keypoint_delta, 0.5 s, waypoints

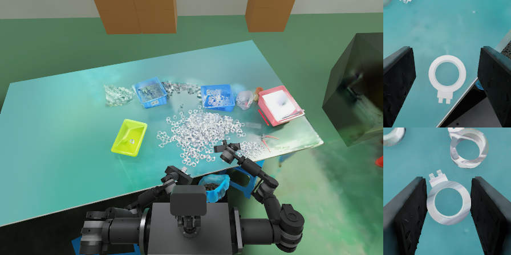R 196 1312 692, -6 89 45, 99 0 13, 29. L -68 1312 505, 29 86 41, 82 0 -57, 46. Camera 1338, -2 83 55, 100 2 0

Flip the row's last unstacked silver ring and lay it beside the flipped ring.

R501506500507500501493500499 L501504500501499500500499500
